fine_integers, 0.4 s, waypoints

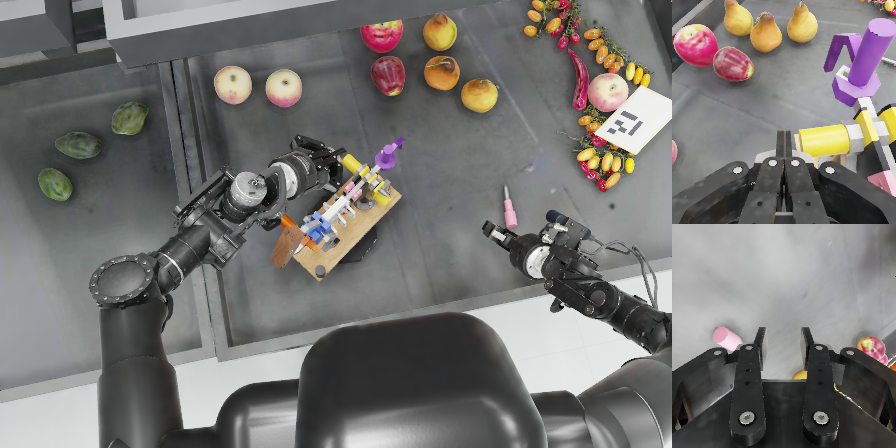R 340 -316 96, 55 23 -80, 37 80 48, 33. L 487 -11 219, 45 -62 -64, -83 -56 -4, 0. Camera 95 30 1314, 23 -2 -97, -9 -100 0
33986,-31599,9597,6895,24896,5278,3328,48741,-1118,21891,22417,-12185,10863,0

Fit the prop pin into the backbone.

33584,-36679,6453,1338,24152,573,3374,48749,-1114,21895,22421,-12175,10889,0
